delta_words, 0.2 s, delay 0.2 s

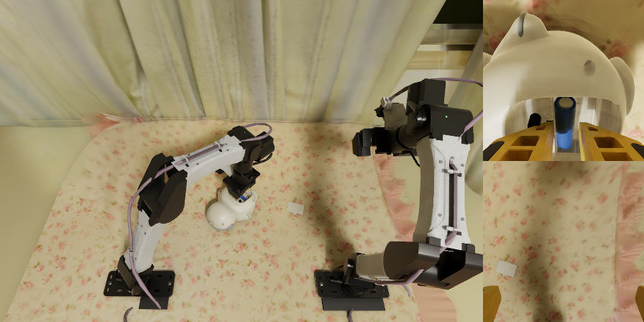R 352 579 445, -2 88 47, 100 1 3, 94. L -14 801 434, -7 100 -6, 69 10 72, 16. Camera 877, -1 82 57, 100 1 0

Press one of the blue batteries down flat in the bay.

R right 0 tipaway 0 L right 3 up 24 near 1 tipaway 2 tipright 3 open 1
